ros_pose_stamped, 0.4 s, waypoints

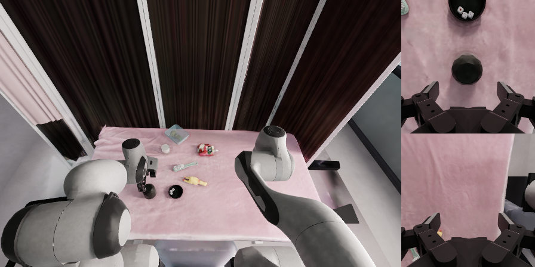R 324 -251 299, -3 -2 -100, -100 -3 4, 85. L 387 272 140, -2 1 -100, -100 -3 2, 85. Camera -80 11 1091, 65 -2 -76, 0 -100 3
right_pose: {position: {x: 0.3236, y: -0.2506, z: 0.2993}, orientation: {x: 0.719, y: -0.695, z: -0.006, w: 0.018}}
right_gripper: {position: 0.0850}
left_pose: {position: {x: 0.3868, y: 0.2724, z: 0.1396}, orientation: {x: 0.718, y: -0.696, z: -0.011, w: 0.006}}
left_gripper: {position: 0.0849}

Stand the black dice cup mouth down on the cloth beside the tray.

left_pose: {position: {x: 0.3792, y: 0.2675, z: 0.1454}, orientation: {x: 0.718, y: -0.696, z: -0.007, w: 0.010}}
left_gripper: {position: 0.0850}
